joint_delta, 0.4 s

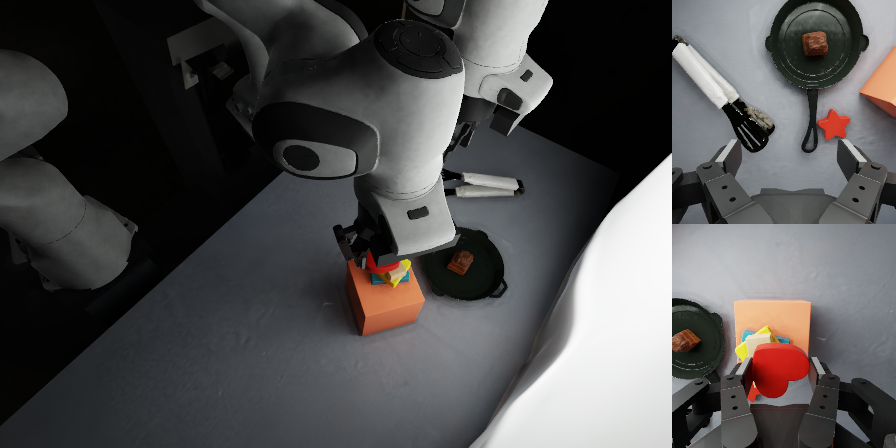R joints 0 7 34 -129 -6 135 23, 446 45 188, 1 0 -100, -51 -86 -1, 49. L joints -33 -16 35 -150 13 136 -55, 415 259 196, 0 -1 -100, 4 -100 1, 82. Camera 585 -200 701, -36 39 -84, 73 68 0

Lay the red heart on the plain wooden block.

R512517501524486489521460
